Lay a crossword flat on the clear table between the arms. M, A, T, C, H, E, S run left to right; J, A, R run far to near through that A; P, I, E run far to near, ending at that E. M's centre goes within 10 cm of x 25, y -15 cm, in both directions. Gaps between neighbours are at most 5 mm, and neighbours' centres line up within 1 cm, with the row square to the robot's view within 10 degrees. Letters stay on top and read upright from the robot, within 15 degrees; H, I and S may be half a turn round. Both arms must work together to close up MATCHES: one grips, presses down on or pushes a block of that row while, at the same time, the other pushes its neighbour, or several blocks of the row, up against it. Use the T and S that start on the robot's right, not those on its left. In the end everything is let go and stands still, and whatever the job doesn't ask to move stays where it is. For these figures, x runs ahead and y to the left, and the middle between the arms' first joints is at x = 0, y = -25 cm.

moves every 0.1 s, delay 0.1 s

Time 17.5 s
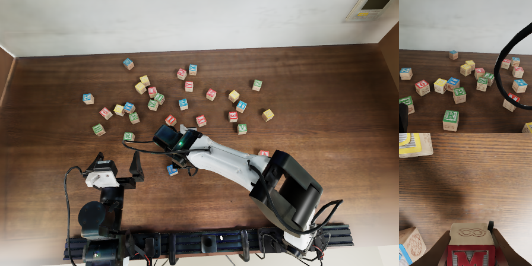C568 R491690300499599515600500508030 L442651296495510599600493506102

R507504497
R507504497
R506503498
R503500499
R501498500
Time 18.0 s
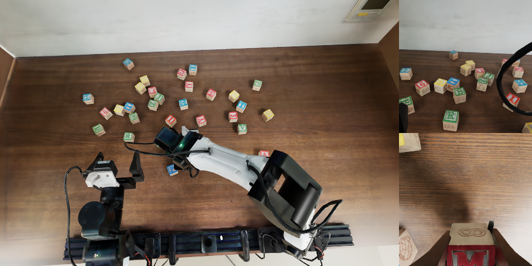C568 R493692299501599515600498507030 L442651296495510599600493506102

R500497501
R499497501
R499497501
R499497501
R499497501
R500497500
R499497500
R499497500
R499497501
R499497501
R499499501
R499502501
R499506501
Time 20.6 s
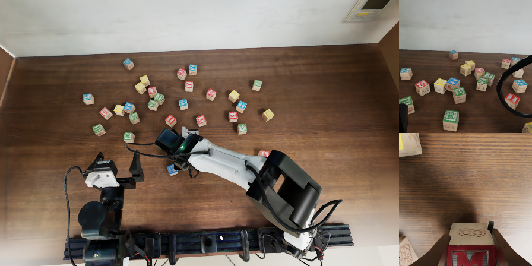C568 R492694299499598517600499507030 L442651296495510599600493506102

R502504499
R501502499
hold
hold
hold
hold
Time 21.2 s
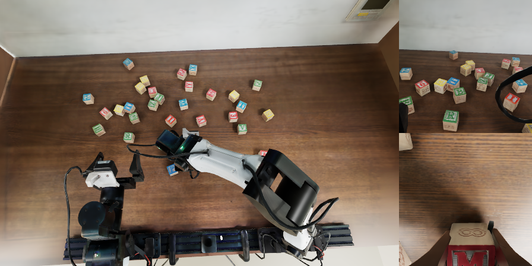C568 R493695299501599516600498507030 L442651296495510599600493506102

hold
R499500500500500500528
R499500500500500500528
R499500500500500500518
hold
hold
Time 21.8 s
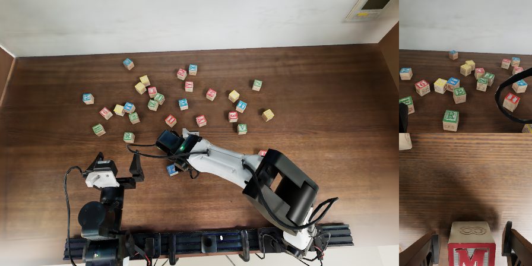C568 R493696299501599516600498507056 L442651296495510599600493506102

hold
R498489502
R496478503501500502500
R493466505502500503500
R489455507504500506500
R490447510504496507500
R494442511504492507500
R513446512503481506500
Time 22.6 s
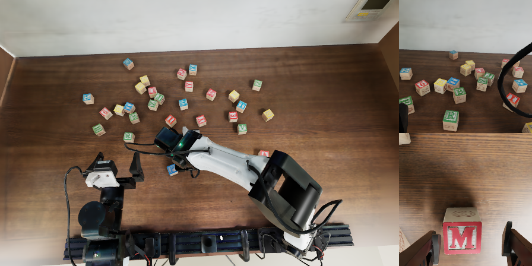C568 R494689298504599514599495509056 L442651296495510599600493506102

R533453513502472505500
R553467511500464502500
R563482505498458498500
R565491501497453497505
R565492501497449497505
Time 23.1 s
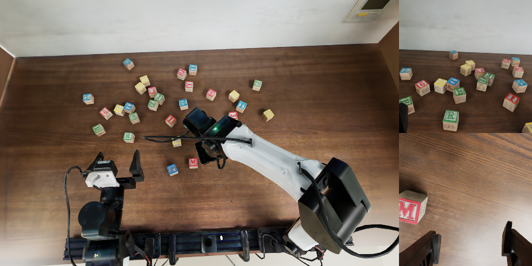C568 R513679303499599512592496539057 L442651296495510599600493506102

R565489502497448498500
R564488503498446499500
R559490502498448499500
R555492501498449499500
R547500502498453499500
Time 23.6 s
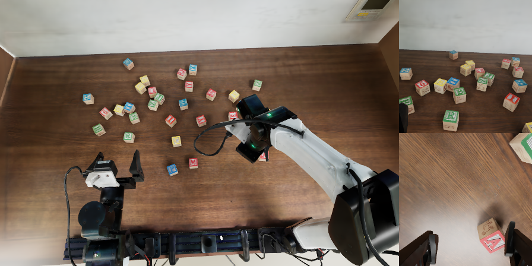C568 R542679306501600504559496581060 L442651296495510599600493506102

R543508502498457500500
R528514500498464500500
R515519499498470501500
R504517497497478501500
R499512494497484501500
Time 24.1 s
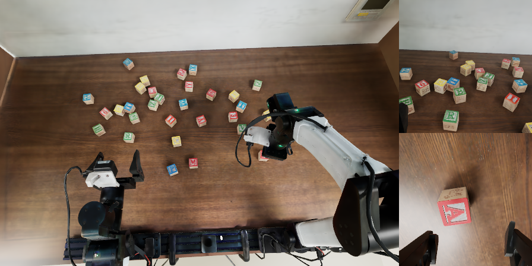C568 R557684307502600501521499598060 L442651296495510599600493506102

R496504496499490501500
R494501496500493501500
R495500497499496501500
R496500497
R496500497
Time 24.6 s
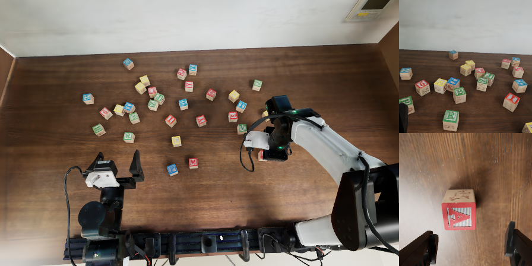C568 R557686307502600499511501599060 L442651296495510599600493506102

R496499498
R496499498
R496499498
R496499499
R497499499
R498499499
hold
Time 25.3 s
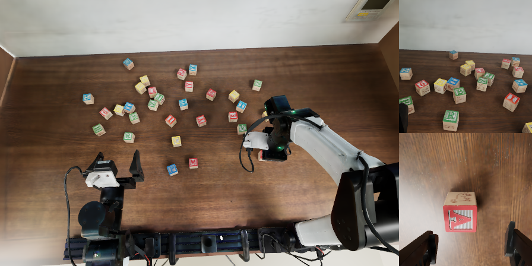C568 R557686307502600499510501600060 L442651296495510599600493506102

hold
hold
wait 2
R498501499503500501500
R495503498504499501500
R496510497503499501500
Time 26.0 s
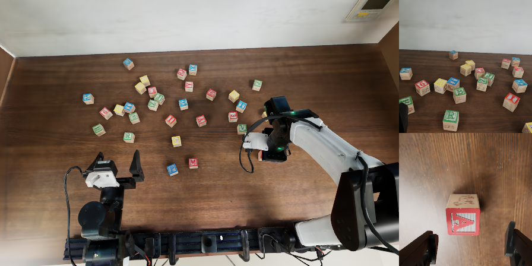C568 R556687306501600498509501600060 L442651296495510599600493506102

R497514498
R500517498500501500500
R500518496
R501517497
R501515495497501499500
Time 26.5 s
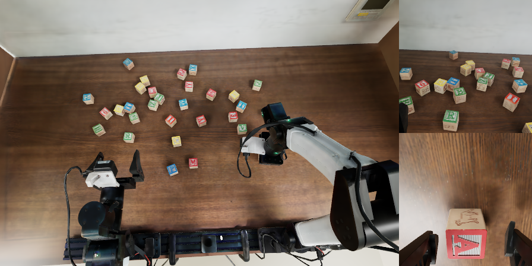C568 R555693305500600502508498600060 L442651296495510599600493506102

R501510497497501499500
R501507498
R501505499
R501503500
R501503500
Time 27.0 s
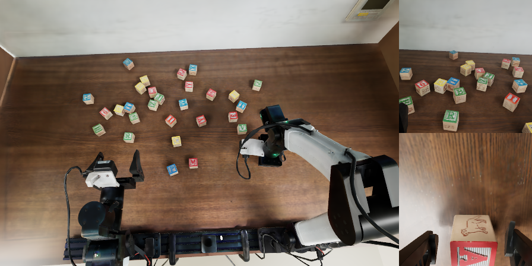C568 R555695304500600499507501600060 L442651296495510599600493506102

R501504500
R501503500
hold
hold
hold
R501500500500500500460
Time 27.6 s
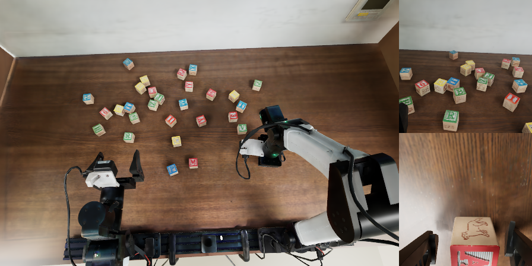C568 R555696304501600499508501600060 L442651296495510599600493506102

R501500501500500500460
R501500501500500500477
R501500501500500500488
R501500501500500500488
R501500500500500500488
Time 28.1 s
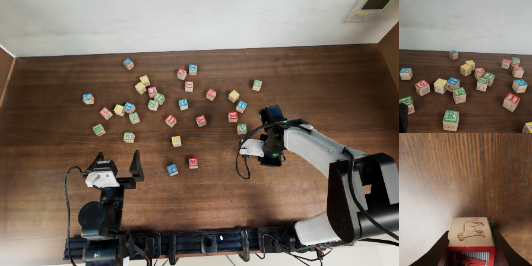C568 R555696304501600499508501600030 L442651296495510599600493506102

R500490502501500500490
R499481504502500500490
R497467506504499501490
R495454511506499501490
R480446515509497502490
R466447514510496502490
R447463508507496502490
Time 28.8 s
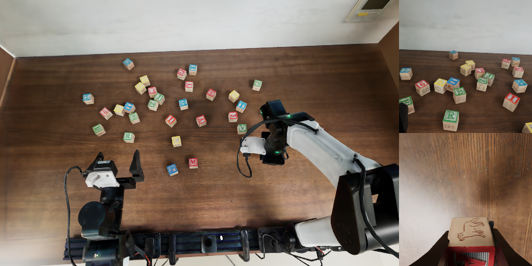C568 R554687303501600496507504600030 L442651296495510599600493506102

R437476504506497502490
R428487500504499501490
R425495496500500500490
R430498496500501500490
R435496498502502501490
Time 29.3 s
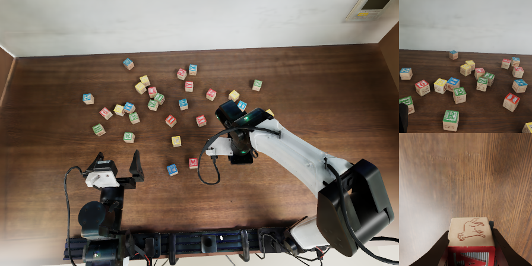C568 R525681302501600499494501600030 L442651296495510599600493506102

R444501500503502502490
R450508501503502502490
R468516501501502501490
R481519501501501500490
R492512501
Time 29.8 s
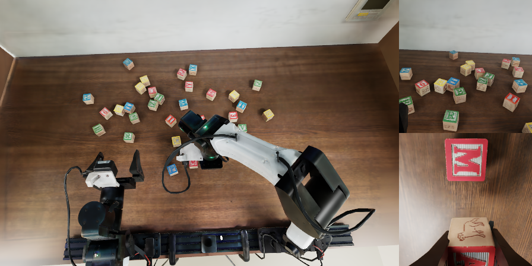C568 R506687299501600499493501600030 L442651296495510599600493506102

R497507499501501500490
R500503497
R502503496
R501501497
R501501497
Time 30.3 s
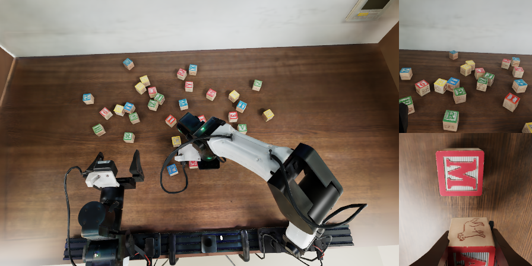C568 R505689300500600499494501600030 L442651296495510599600493506102

R501501497
R500501497
hold
hold
hold
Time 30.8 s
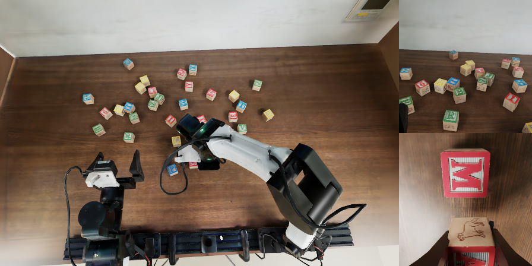C568 R505690299501600499494501600030 L442651296495510599600493506102

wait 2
R496501502
R491502503501499501490
R487505503
R485507504
R485507504
R484504506502501502490
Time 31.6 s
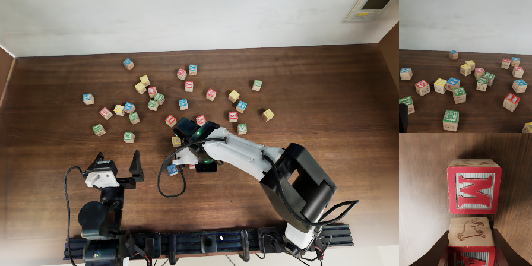C568 R503693298502600498493502600030 L442651296495510599600493506102

R486501507502501502490
R487499507502501502490
R491499506
R494499505
R496499504501500501490
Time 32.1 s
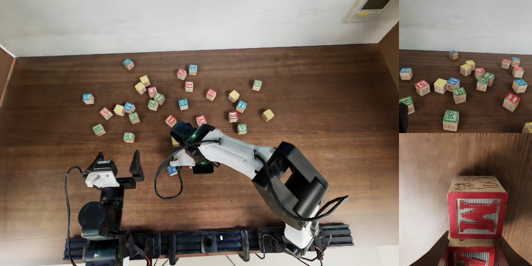C568 R500695298501600499493501600030 L442651296495510599600493506102

R499500502
hold
hold
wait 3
R499500501500500499529
R500500501500500499529
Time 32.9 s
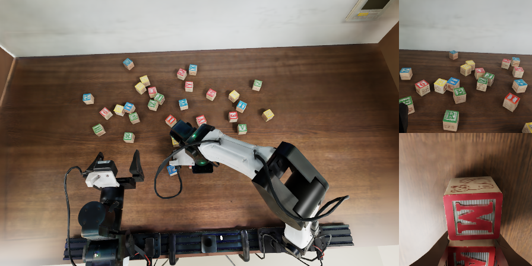C568 R500695298501600499493501600034 L442651296495510599600493506102

R499499502500500500518
R498498502
R497498502
R498498502
R502492504
R508488505501501501500
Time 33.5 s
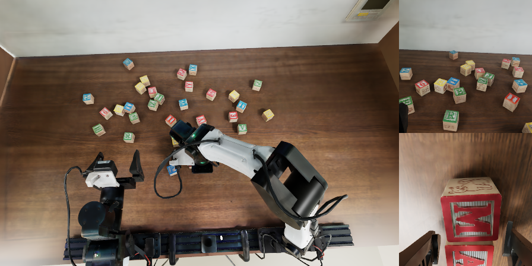C568 R500696298501600500493501600057 L442651296495510599600493506102

R505480505501501502500
R500472504502500503500
R495462505504499505500
R492455506505499506500
R497451511505502506500
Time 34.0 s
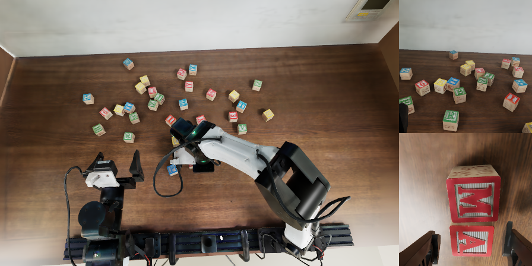C568 R501691298503600498494502600057 L442651296495510599600493506102

R503451515505505505500
R515460530505509504500
R526469546505513504500
R536480557504516503500
R539490558503515502500
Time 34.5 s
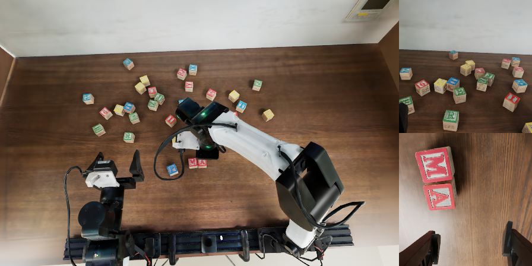C568 R506679308500600501505499600057 L442651296495510599600493506102

R541498558501514501491
R544504557500513500491
R545502559500514500495
R544500560501514501500
R539500556502513501500
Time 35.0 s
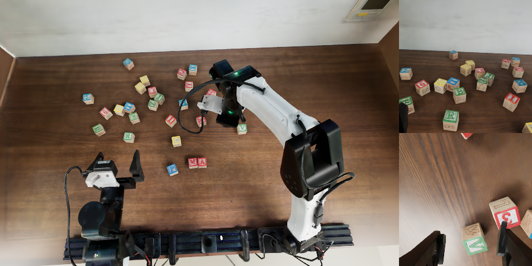C568 R524677335499600504529496596049 L442651296495510599600493506102

R536502550501511501500
R531508542501510501500
R528514538501510501500
R520521523500508501500
R513525511499506501500
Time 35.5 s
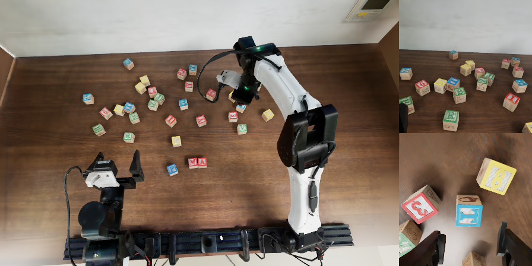C568 R538680355499600507545494589049 L442651296495510599600493506102

R505520501498504500500
R500517495497503500500
R498515491496501500500
R496513490496500500500
R495512490496500500500
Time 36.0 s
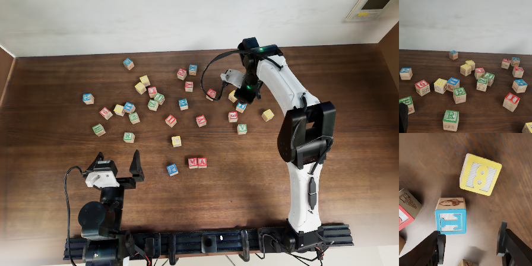C568 R540684358499600508548493587049 L442651296495510599600493506102

R495511491497500500500
R497511491497500500500
R498510491496500500500
R499509492497500500500
R499508493497500500500
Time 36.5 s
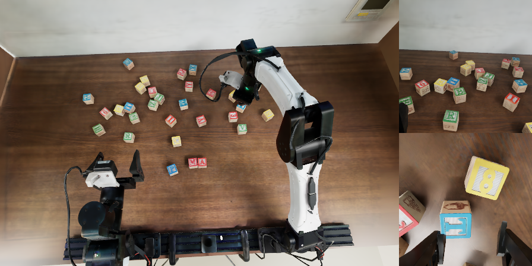C568 R539685357499600507548494588049 L442651296495510599600493506102

R499507493
R499504497
R499503497
R499502498
R499501499
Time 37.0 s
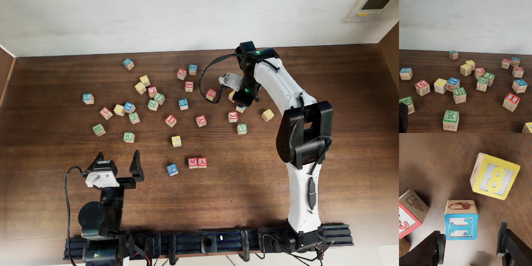C568 R539686356500600505548495588049 L442651296495510599600493506102

hold
hold
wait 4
R499501501500501500500
R499503500
R499507499498501500500
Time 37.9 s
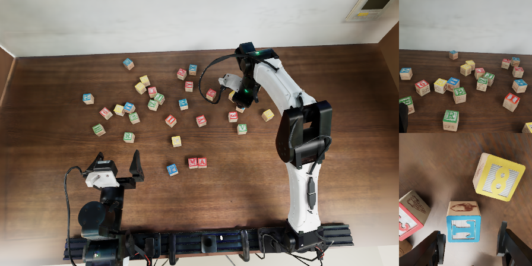C568 R539687355499600504548496588049 L442651296495510599600493506102

R500510497497501500500
R500513498497501500500
R500512499498501500500
R500512500498500500500
R501513500
